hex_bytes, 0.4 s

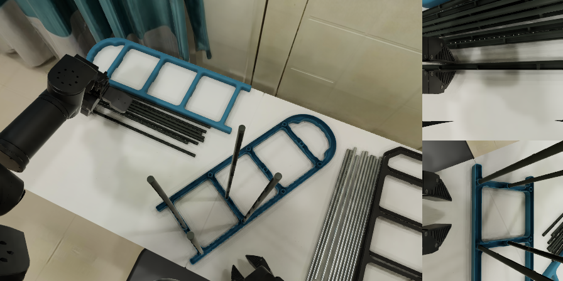R 81 819 2, -33 81 48, 82 0 57, 35. L -393 870 477, -37 91 18, -42 1 -91, 9. Camera 888, 0 92 39, 100 0 0

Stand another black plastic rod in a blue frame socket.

800800800800800800AD58878894AD82EA5B74CFFF
